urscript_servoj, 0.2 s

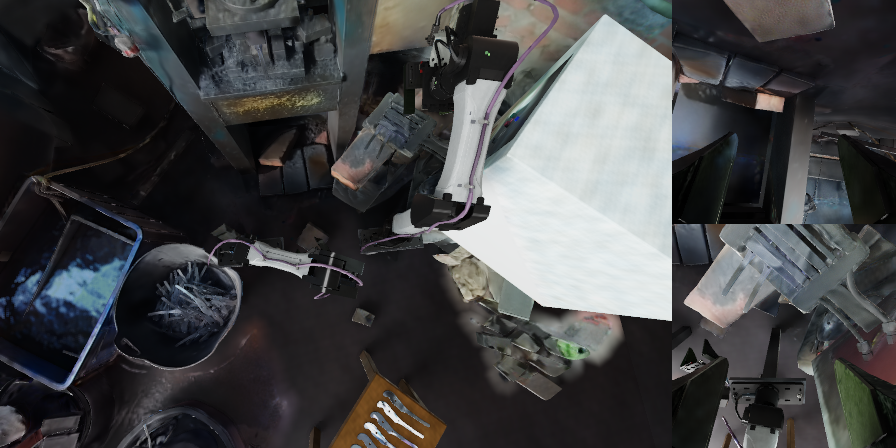R joints -12 86 109 -88 -6 -11, 273 -277 740, 44 1 -90, 0 -100 -2, 87. L joints -110 152 47 -2 -23 35, 25 57 228, 46 13 -88, -48 87 -13, 81. Camera -92 -2 1323, 18 -6 -98, -10 -99 4
servoj([-0.2143, 1.5027, 1.9027, -1.5291, -0.1041, -0.1838]) # right
rq_move(0) # right
servoj([-1.9260, 2.6596, 0.8218, -0.0413, -0.3955, 0.6135]) # left
rq_move(17) # left

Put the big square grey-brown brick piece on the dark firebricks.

servoj([-2.1543, 2.8823, 0.9544, 0.1405, -0.5070, 0.7221]) # left
rq_move(18) # left
